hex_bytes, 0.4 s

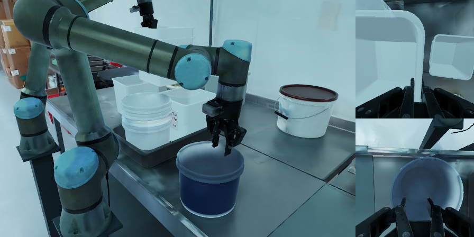R 137 389 705, -6 100 7, -63 -9 77, 48. L -138 122 1447, 18 98 -1, -62 13 77, 13. Camera 611, 0 38 92, 100 0 0

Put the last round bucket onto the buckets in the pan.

82B5928A28008008007398142A193C7F17FC7AFFFF
